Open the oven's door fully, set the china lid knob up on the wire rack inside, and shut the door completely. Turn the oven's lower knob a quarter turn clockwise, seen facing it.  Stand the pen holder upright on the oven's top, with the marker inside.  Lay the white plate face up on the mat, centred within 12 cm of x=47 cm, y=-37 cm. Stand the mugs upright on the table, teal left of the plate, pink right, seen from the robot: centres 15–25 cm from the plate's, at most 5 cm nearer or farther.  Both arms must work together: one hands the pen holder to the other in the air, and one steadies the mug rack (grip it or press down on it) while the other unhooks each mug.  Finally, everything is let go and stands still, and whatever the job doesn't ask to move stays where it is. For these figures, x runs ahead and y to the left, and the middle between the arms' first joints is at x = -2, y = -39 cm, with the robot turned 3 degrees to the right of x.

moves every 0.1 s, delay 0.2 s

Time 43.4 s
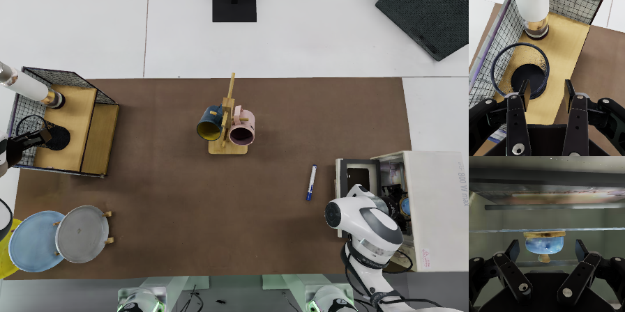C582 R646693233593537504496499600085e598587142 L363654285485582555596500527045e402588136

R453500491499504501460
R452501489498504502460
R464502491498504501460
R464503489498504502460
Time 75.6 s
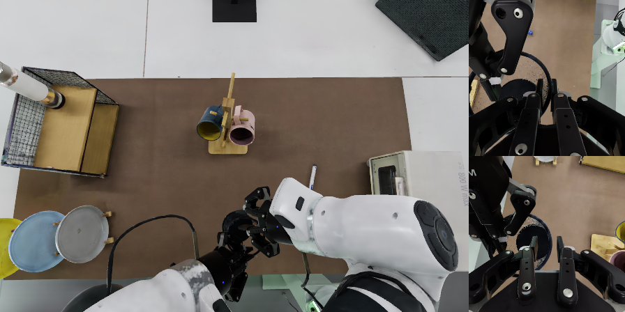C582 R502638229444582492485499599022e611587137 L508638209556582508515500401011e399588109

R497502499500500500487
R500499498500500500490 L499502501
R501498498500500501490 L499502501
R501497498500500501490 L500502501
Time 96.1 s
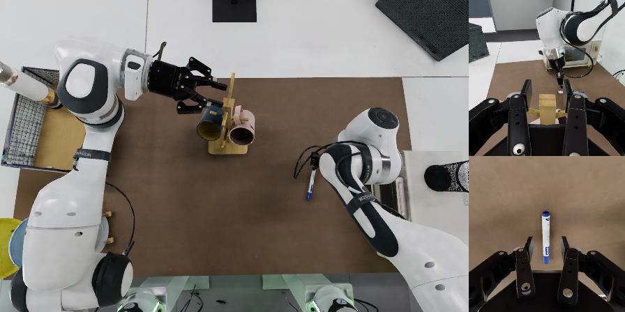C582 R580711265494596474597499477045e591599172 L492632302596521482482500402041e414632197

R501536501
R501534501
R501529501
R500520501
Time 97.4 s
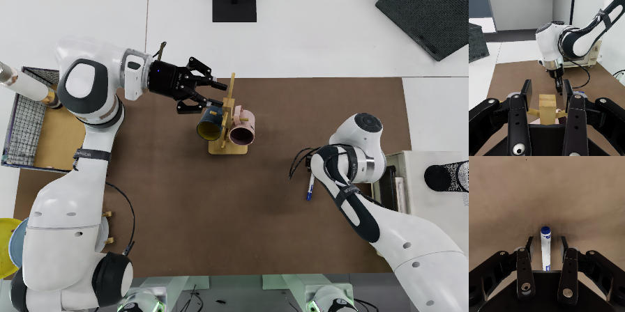C582 R580724265495596473597499476033e589603177 L492632302596521482482500402041e414632197

R501501499500500500477
R500500499500500500486
R500500499500500500486
R500500499500500500486
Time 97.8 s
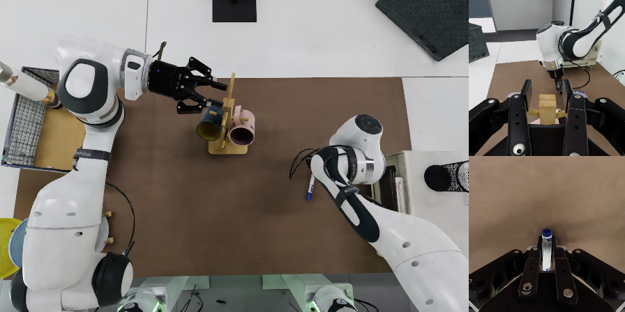C582 R580724265494596474597499476014e590602176 L492632302596521482482500402041e414632197

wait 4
R500495499
R500491499
R500478499
R500465499
R501454498
R501447497
R503454498
R505464499
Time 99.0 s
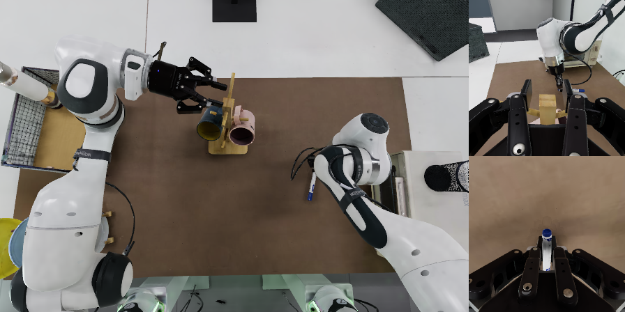C582 R579716265492597475597502477014e591600173 L492632302596521482482500402041e414632197

R506478500498501496490
R507488500498501496490
R507493501498501496490
R507494501498501496490
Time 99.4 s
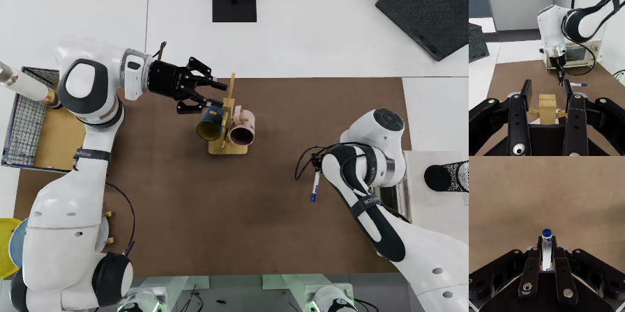C582 R578708264491597476597503477014e592598170 L492632302596521482482500402041e414632197

R507494501498501496490
R507494501498501496490
R506494502498501496490
R504495502499501497490
R502498502
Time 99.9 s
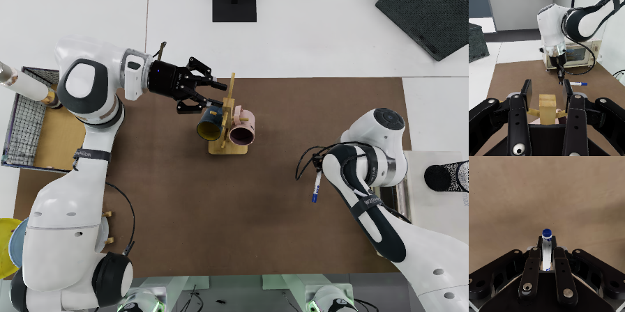C582 R580707264493597475597501477013e592598170 L492632302596521482482500402041e414632197

R500501502
R499502501
R499503501
R499502501
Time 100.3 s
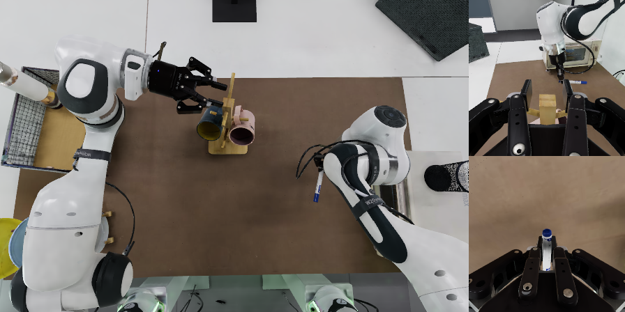C582 R580706264494597475597499476013e592598170 L492632302596521482482500402041e414632197

hold
hold
hold
hold
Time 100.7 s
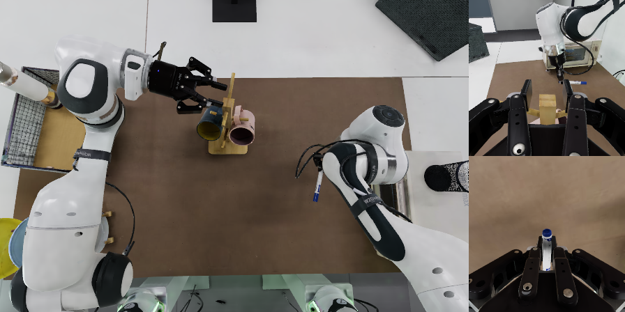C582 R580707265494596474597499476013e592598170 L492632302596521482482500402041e414632197

hold
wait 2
R504494499502500499490
R507487499504501498490
R517470498510502496490
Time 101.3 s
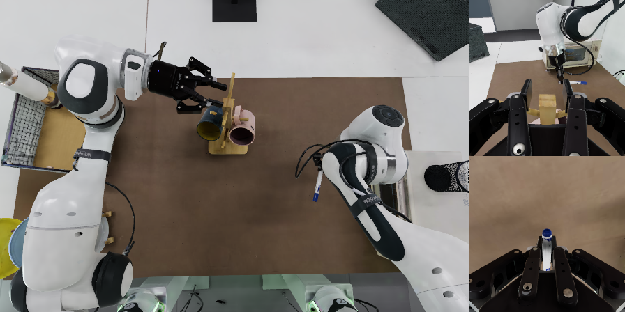C582 R580707265495597474597499476013e592598170 L492632302596521482482500402041e414632197

R524454497515503495490
R531440494520504494490
R533433488522504494490
R534432484524504494490
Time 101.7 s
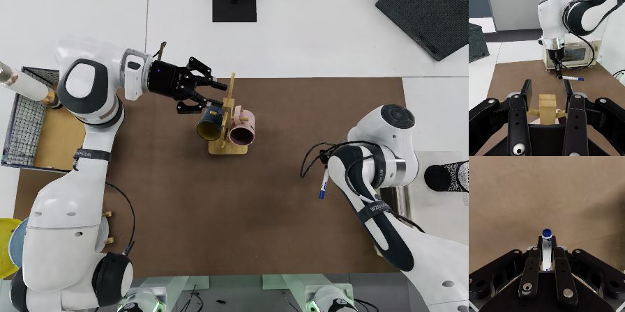C582 R588697268501599485596495473013e595594163 L492632302596521482482500402041e414632197

R533434482524504494490
R532437482524504493490
R532439483524504493490
R532440485524504493490
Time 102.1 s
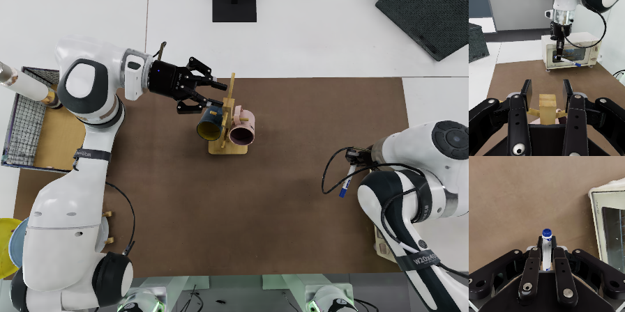C582 R600675268510599507594492467013e602588145 L493632302596521482482500402041e414632197

R532440486524503493490
R532440487523503493490
R531439487523503492490
R531439488523503492490
